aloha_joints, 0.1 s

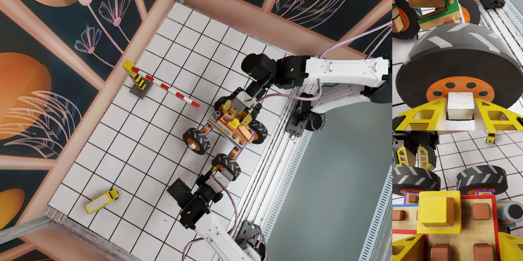R joints 16 73 55 -31 -48 -40, 269 -98 214, 21 83 -51, 97 -25 0, 63. L joints -18 91 59 -56 56 86, 217 92 139, -23 -79 -56, -96 27 2, 20. Camera 302 123 924, 8 -16 -98, -89 -46 0
[-0.314, 1.590, 1.029, -0.971, 0.975, 1.506, 0.21, 0.276, 1.274, 0.962, -0.541, -0.837, -0.706, 0.68]

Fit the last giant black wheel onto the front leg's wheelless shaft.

[-0.333, 1.499, 0.982, -0.996, 0.962, 1.473, 0.07, 0.281, 1.277, 0.973, -0.554, -0.834, -0.698, 0.54]
